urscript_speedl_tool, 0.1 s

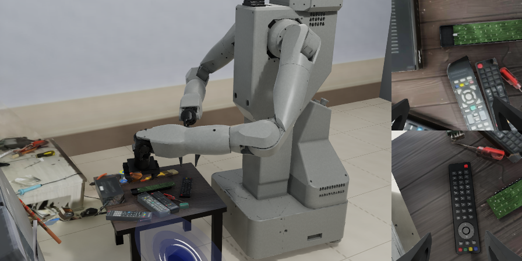R -31 811 1799, -1 84 -55, -99 8 14, 60. L -216 790 1610, -12 90 41, 96 0 28, 89. Camera 907, 0 34 94, 100 0 0

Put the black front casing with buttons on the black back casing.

speedl(in_tool([-0.014, -0.014, 0.021, 0.05, -0.04, -0.10]), a=5) # right
rq_move(83) # right
speedl(in_tool([0.004, 0.003, 0.002, 0.00, 0.00, 0.00]), a=5) # left
rq_move(0) # left
